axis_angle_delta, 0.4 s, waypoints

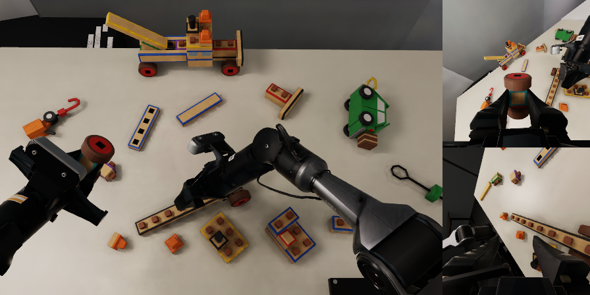R 246 55 136, -16 65 -74, 47 -61 -64, 64. L 256 220 289, 77 -31 -56, -54 -78 -31, 31. Camera 9 5 865, 43 -1 -90, 0 -100 1

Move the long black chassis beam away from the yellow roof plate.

right position: -0.1 2.7 -2.7; rotation: 0.01 -0.58 0.81 40.4; gripper: 4.6
left position: 0.2 0.1 -0.2; rotation: -0.07 0.55 0.83 0.7; gripper: 1.8
